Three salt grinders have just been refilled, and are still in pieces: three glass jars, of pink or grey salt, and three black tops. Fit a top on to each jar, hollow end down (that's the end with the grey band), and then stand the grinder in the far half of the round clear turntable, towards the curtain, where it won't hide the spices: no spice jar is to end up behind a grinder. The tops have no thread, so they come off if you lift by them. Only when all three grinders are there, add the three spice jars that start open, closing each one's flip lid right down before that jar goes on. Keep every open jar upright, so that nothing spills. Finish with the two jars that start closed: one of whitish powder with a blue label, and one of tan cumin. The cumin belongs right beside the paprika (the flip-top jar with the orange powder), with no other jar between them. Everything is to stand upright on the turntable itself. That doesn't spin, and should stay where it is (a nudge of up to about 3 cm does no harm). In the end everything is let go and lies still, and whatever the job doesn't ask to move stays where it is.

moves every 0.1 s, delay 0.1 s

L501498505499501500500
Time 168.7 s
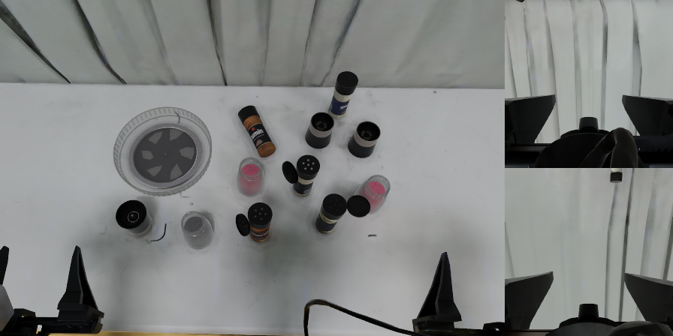C564 R565612275505500600400499505084 L436614278501507600400499501084

L501496509498503501500
L502489517498505501500
L504484524498508502500
L505493525497511503500
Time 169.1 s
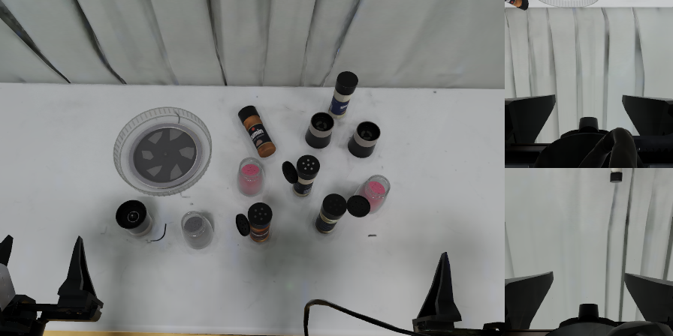C564 R565612275505500600400499505084 L436615284505515599400500505084

L505504522496513504500
L505519516495513504500
L505527512496513504500
L504527509496512504500
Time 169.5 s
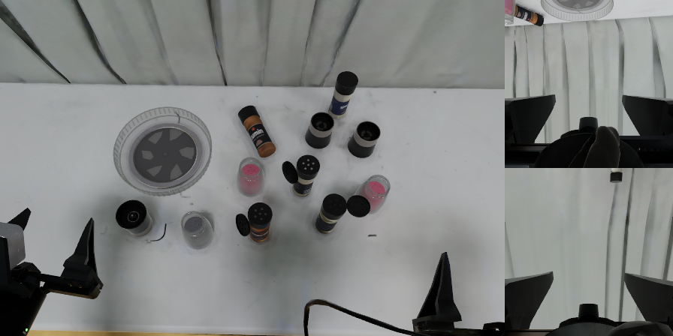C564 R565612275505500600400499505084 L437622290519525595402499520084

L504528507496511504500
L503530508496511504500
L502532508496512504500
L502517505499508503500
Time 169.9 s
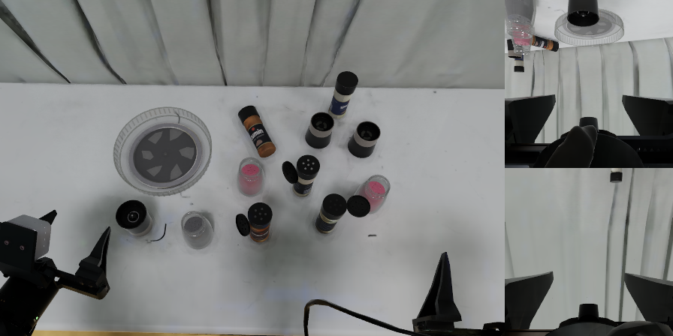C564 R565612275505500600400499505084 L438636293531535589406499533084

L502517506500508504500
L502527507497510504500
L502535507494511503500
L503533506495511503500
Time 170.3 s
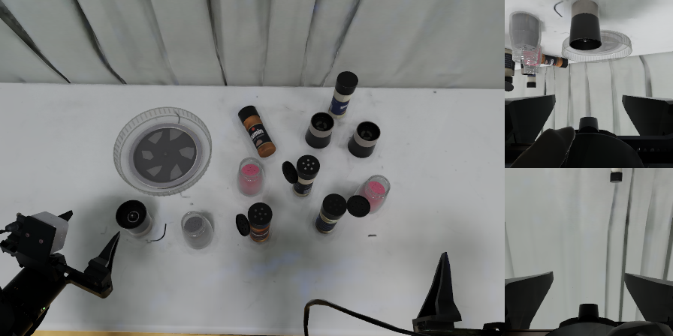C564 R565612275505500600400499505084 L438646295539540583410499543084

L503530505496510503500
L503525503497509503500
L502521502497508502500
L502518501497507501500
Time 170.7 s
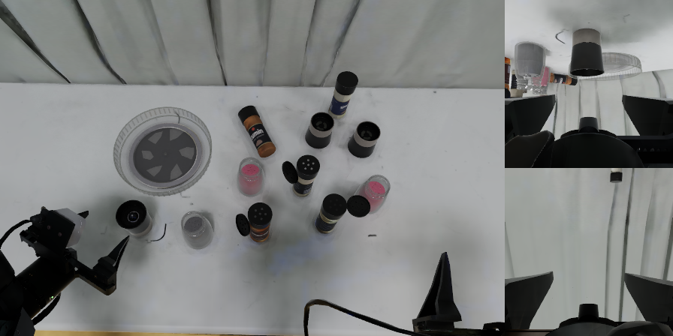C564 R565612275505500600400499505084 L438656298546546576415498552084

L503512498497504500500
L503510497497503500500
L503511498497504500500
L503512498497504500500
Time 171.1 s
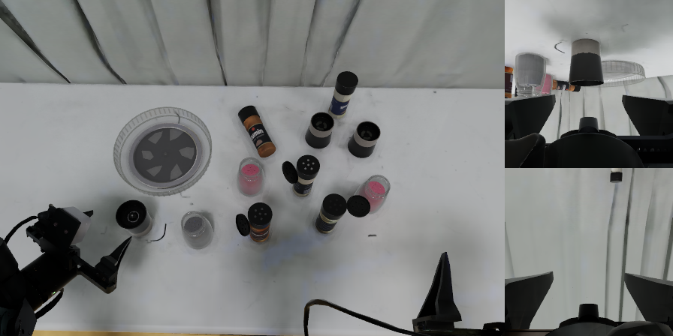C564 R565612275505500600400499505084 L438659299548548574417498555084

L504511497497504499500
L504510497498504499500
L503510497498504499500
L503509497498503500500
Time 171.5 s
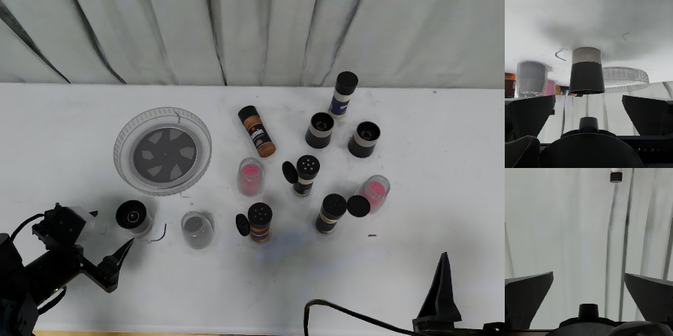C564 R565612275505500600400499505084 L439663299550550571419499558084

L503507496
L503505496
L502503496
L502503497
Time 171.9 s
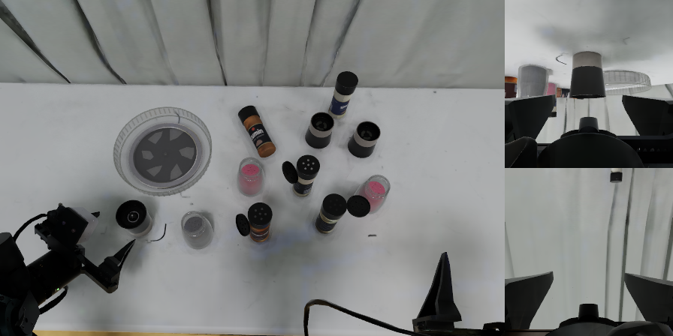C564 R565612275505500600400499505084 L439664299550550570419499559084

L502503497
L502503497
L502502497
L502501497
L501501498
hold
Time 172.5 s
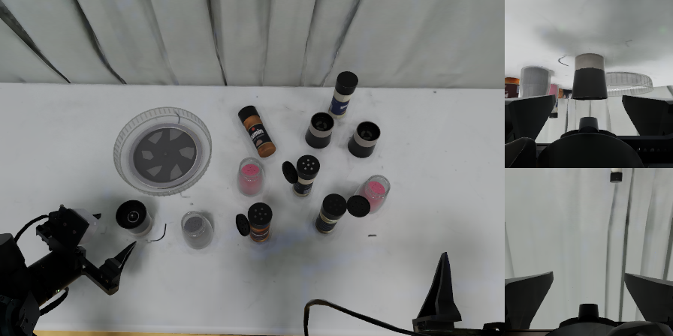C564 R565612275505500600400499505084 L439664298551551569420500559084

hold
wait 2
L505505507
L510509513
L510508516
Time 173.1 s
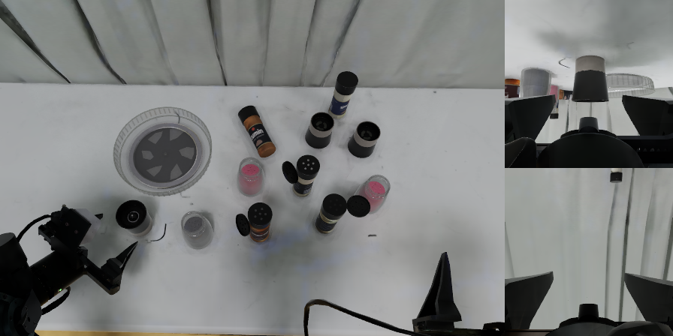C564 R565612275505500600400499505084 L441666300552551568420500561084

L503503511
L502503509
L503505509
L503505509
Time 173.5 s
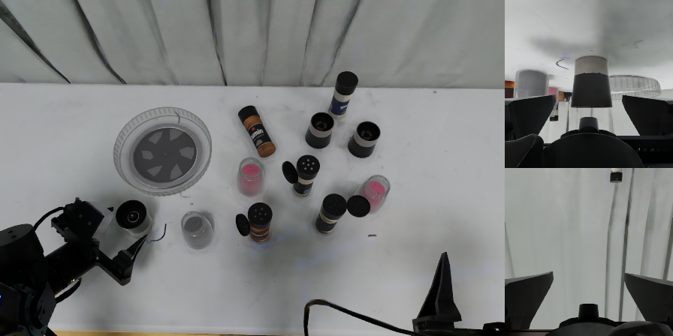C564 R565612275505500600400499505084 L444668303552551569420500561084

L503504508500498500500
L502503508
L502503508
L502503507
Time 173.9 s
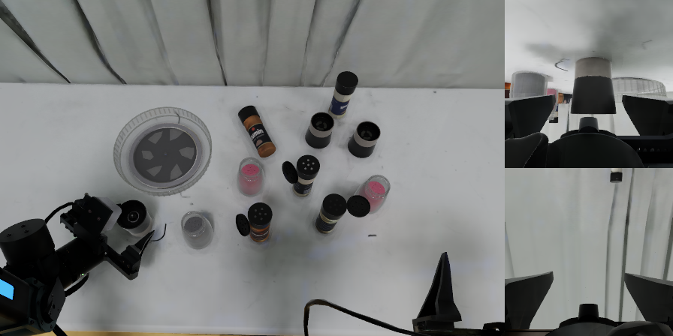C564 R565612275505500600400499505084 L445670305552551569420501560084

L502503506
L500502504500498500460
L499501503500499500460
L498500502500499501462
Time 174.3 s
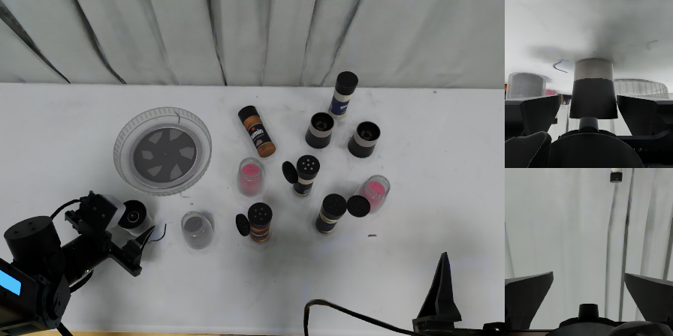C564 R565612275505500600400499505084 L446670306552550569420501560053

L498500501500499500479
L499500501500499500479
L499500501500499500479
hold
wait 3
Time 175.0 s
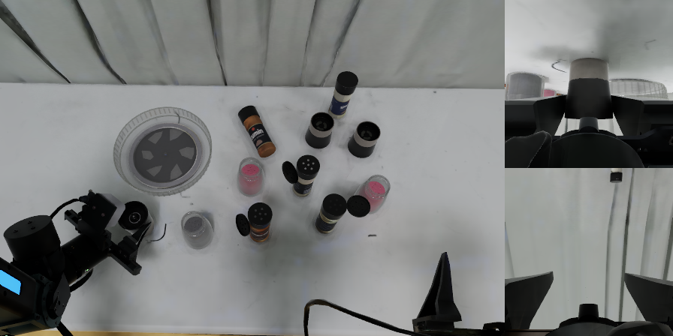C564 R565612275505500600400499505084 L446670307552551569420501560053

hold
hold
L500492500
L500485500
L505469499503503497490
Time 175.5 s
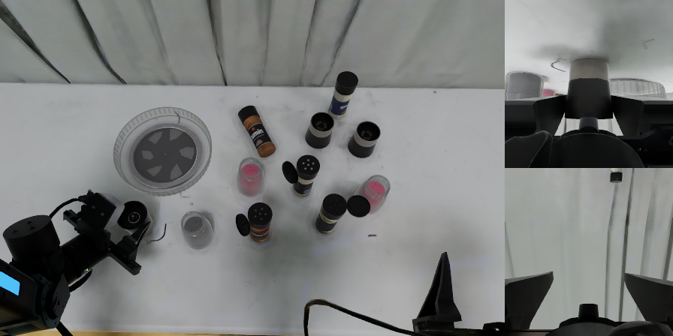C564 R565612275505500600400499505084 L446668307551551569419501559053

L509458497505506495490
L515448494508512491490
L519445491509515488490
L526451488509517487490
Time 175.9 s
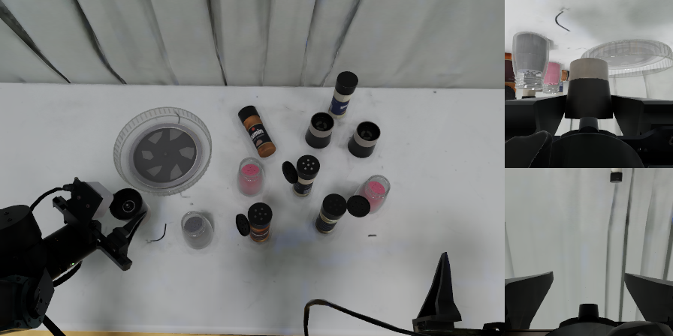C564 R565612275505500600400499505084 L449650306562539568426501567052

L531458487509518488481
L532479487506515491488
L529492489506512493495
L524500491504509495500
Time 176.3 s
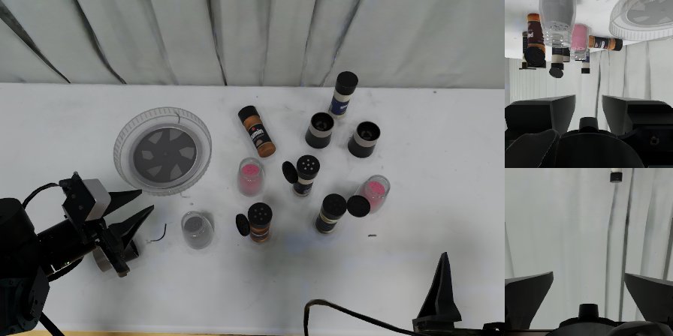C564 R565612275505500600400499505084 L460641302578525558440502580033

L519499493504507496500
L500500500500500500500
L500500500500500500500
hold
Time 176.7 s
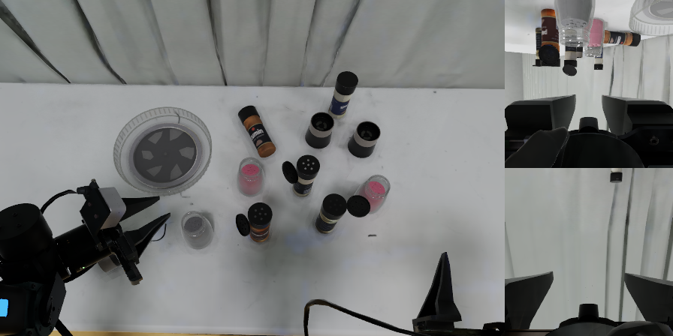C564 R565612275505500600400499505084 L463642301580522556442503582032

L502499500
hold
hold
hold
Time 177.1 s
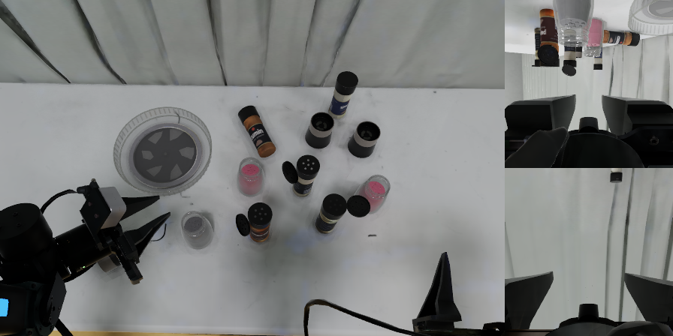C564 R565612275505500600400499505084 L464642301580522555443502582032

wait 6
L496503497498501502540
L492506496497501505540
L483512492494501511533
L477518489491501515514
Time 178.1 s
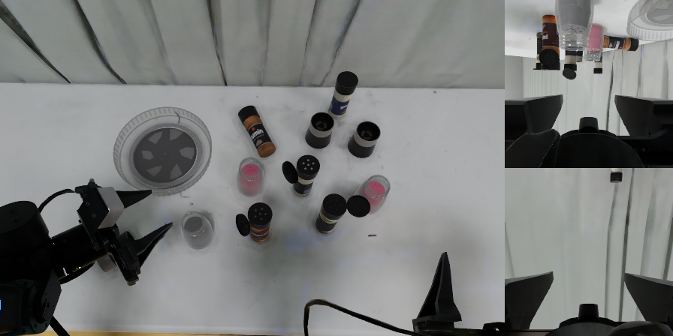C564 R565612275505500600400499505084 L461643300579529554444502583074

L473523486489502518505
L473525484488502519500
L473524483489502519500
L472523484489503519500
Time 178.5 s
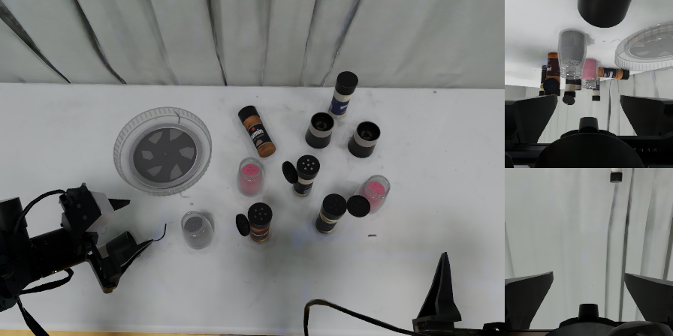C564 R565612275505500600400499505084 L451651295571552546444502583079

L472522485489503519500
L474520485490503517500
L482516488492502512500
L485512490493502509500
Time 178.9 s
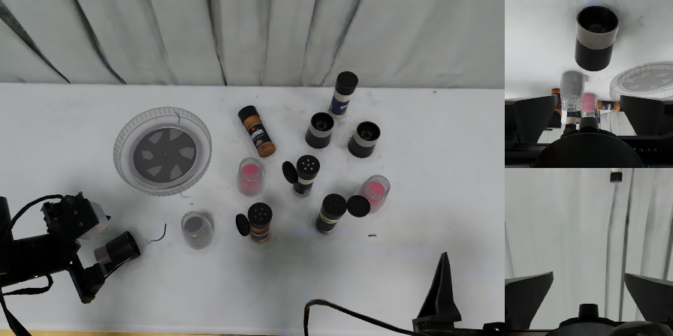C564 R565612275505500600400499505084 L441658291560571537447501585079

L486511492494501509500
L487510492494501508500
L489509493495501507500
L491507494496501506500
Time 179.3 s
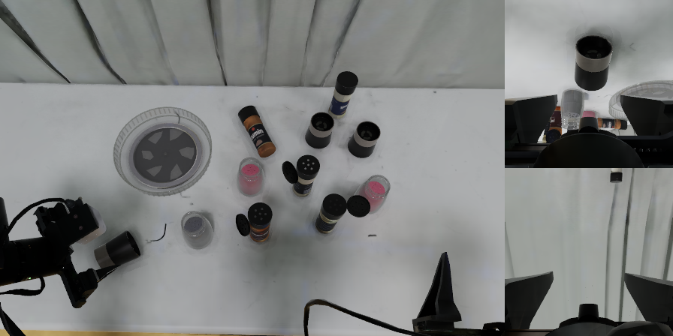C564 R565612275505500600400499505084 L437661289553578532447501585079

L494504496498501504500
L495503497498501503500
L494504496497501503500
L493505495497501504500
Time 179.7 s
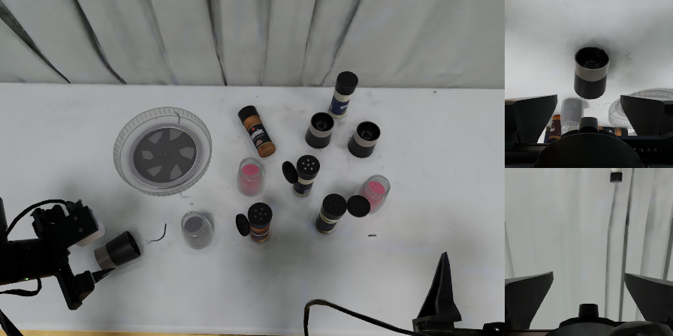C564 R565612275505500600400499505084 L435663288550582530448500585079

L493505495497501504500
L495504496497500503500
L497502497
L499501498
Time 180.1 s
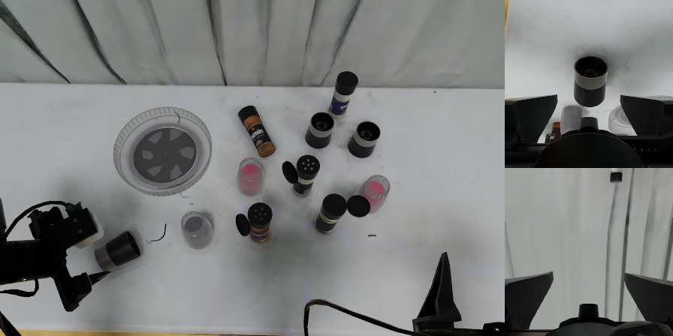C564 R565612275505500600400499505084 L433664287547584528448500586079

hold
hold
hold
L502509500499502500500
L504516502
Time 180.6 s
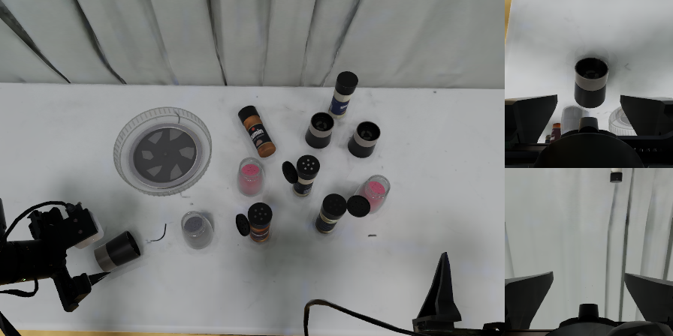C564 R565612275505500600400499505084 L433665287547584526448502586079

L505518504501503501500
L503510504502502501500
L502508503
L503509502
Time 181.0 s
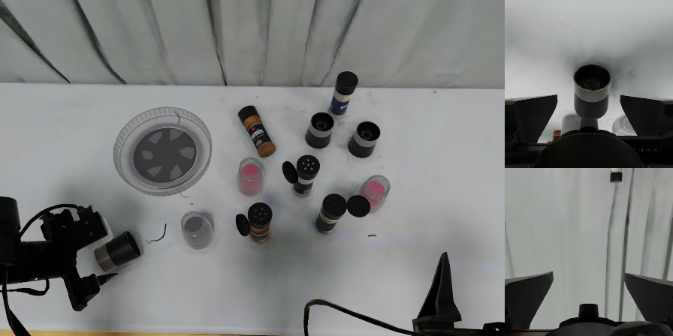C564 R565612275505500600400499505084 L434670288547585525450501587079

L503509501
L503508502
L503507502
L502507501
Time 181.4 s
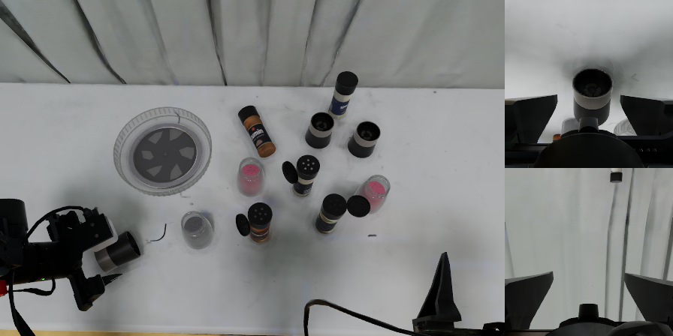C564 R565612275505500600400499505084 L435673288547585525451501587079

L502507501
L502506501
L501503501500500500460
L501501500500500500460
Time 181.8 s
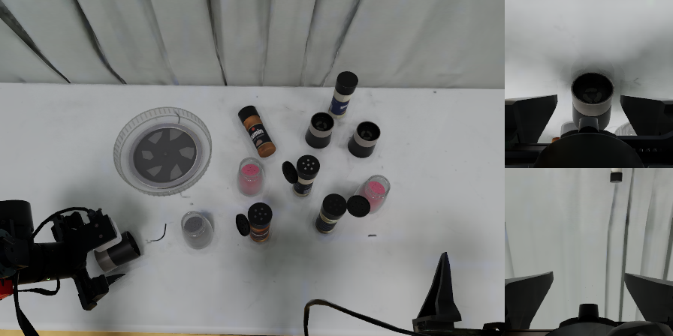C564 R565612275505500600400499505084 L436675289547585525451501587066

L501501500500500500466
L501500500500500500482
L501500500500500500482
L500501500500500500482
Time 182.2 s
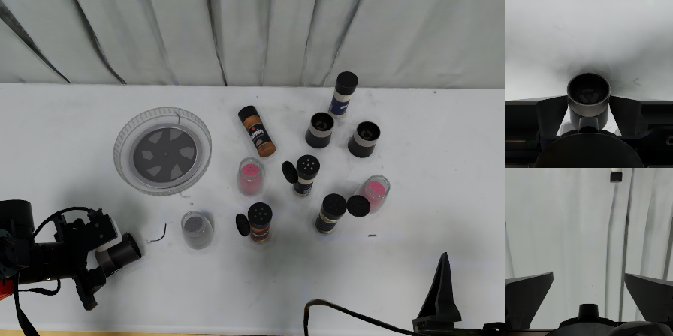C564 R565612275505500600400499505084 L436675289547585526451501587050

L500501500
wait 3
R495501503498497501500 L500493500
R491502506497495503500 L500486499
R484503510494491505500 L501473499502499498490
R478503513492488506500 L501463501504498496490
R480502511494489506500 L502466500504498495490
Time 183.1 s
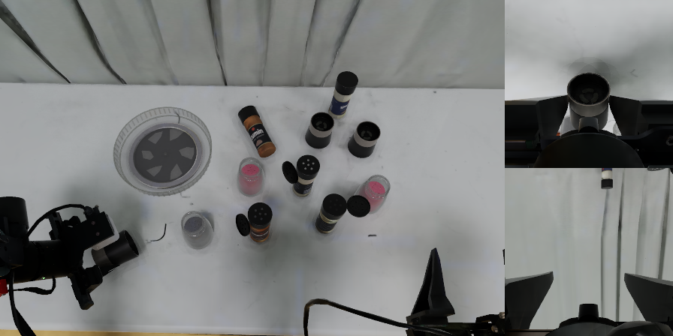C564 R560614278497507600400495497084 L435668289546584528450499587050

R480502511494489506500 L514470503505497492490
R478503513493488506500 L524470506507496490490
R479503512493488506500 L526471508508497490490
R480502511494489506500 L529475511509497490490
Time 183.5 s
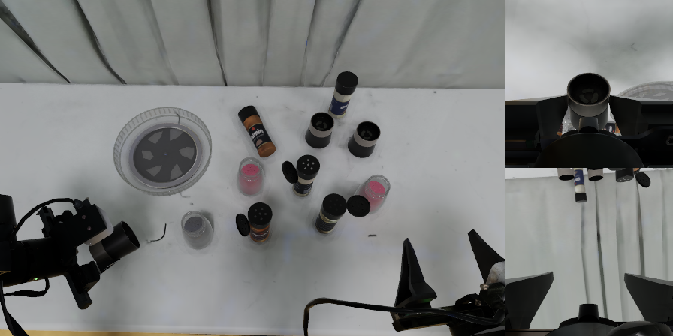C564 R553615282482515597402487484084 L442658290552578535446498584050

R480503511493489506500 L533478513509496490490
R479503511493488506500 L536478515509496490490
R485502508495492504500 L523482513507497493490
R486502508495492504500 L523482512507496493490
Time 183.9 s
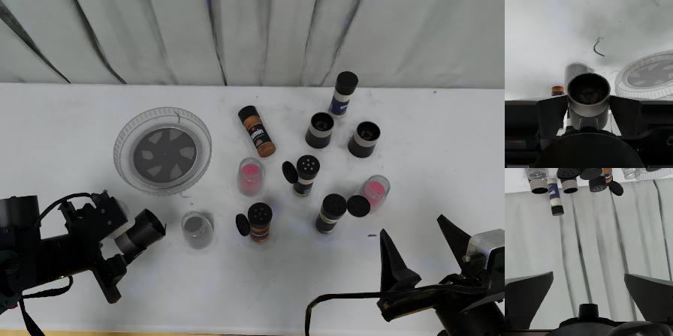C564 R546616286469521593406479473084 L453653293557570543443496582050

R483504510494491505500 L529481512508496492490
R480505511493489506500 L534477515510496491490
R486503507495492505500 L521481513508496494490
R486503508495492505500 L520481513508495494490
